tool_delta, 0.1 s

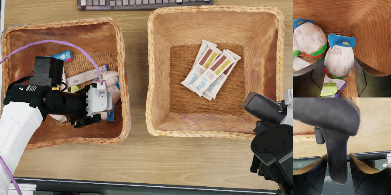R 179 619 -84, 3 92 40, 100 0 -10, 40. L -220 802 -11, 65 76 -10, 10 -21 -97, 46. Camera 855, -11 99 3, 99 11 0

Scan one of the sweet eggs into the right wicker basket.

R500500500500500500460 L528491443516505496494
